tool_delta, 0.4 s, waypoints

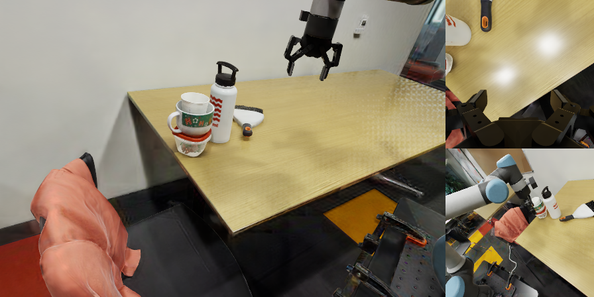R 267 217 768, 0 100 0, 100 0 -7, 85. Camera 530, 7 54 84, 99 -13 0

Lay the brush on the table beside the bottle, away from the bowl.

R477514473500500500501
